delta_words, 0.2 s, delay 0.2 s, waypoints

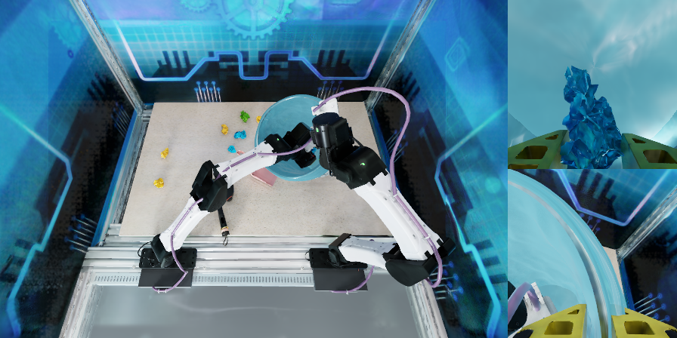R 222 562 476, 24 36 90, 90 -44 -6, 8. L 205 825 532, 56 75 35, 56 -3 -83, 28. Camera 967, 0 87 50, 100 1 0

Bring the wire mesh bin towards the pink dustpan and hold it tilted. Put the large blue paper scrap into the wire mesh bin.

R right 0 tipleft 1 close 8 L right 8 up 15 away 8 tipaway 3 ccw 1 tipright 2 close 3
